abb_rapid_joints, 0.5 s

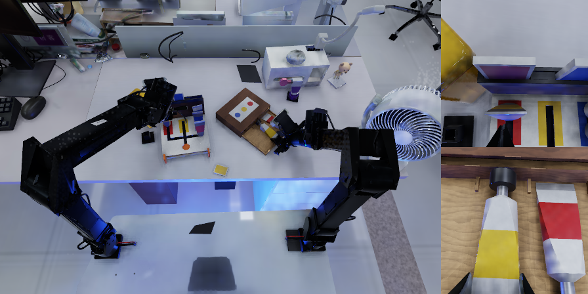R joints -6 95 40 1 -33 -39, 360 -244 18, 49 49 -72, 70 -71 0, 35. L joints -29 95 73 -32 -24 -30, 399 154 134, 62 9 -78, 15 -99 0, 0. Camera -121 -16 832, 48 -2 -88, -3 -100 1
T_ROB_R: MoveAbsJ [-6.0,95.5,40.1,0.5,-32.7,-39.5], vmax, fine, tool0;
T_ROB_R: g_MoveTo 34.5;
T_ROB_L: MoveAbsJ [-29.5,94.9,72.5,-32.2,-24.2,-30.2], vmax, fine, tool0;
T_ROB_L: g_MoveTo 0.0;

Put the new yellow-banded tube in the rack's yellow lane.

T_ROB_R: MoveAbsJ [-5.9,90.9,42.0,-6.3,-32.4,-40.9], vmax, fine, tool0;
T_ROB_R: g_MoveTo 24.1;
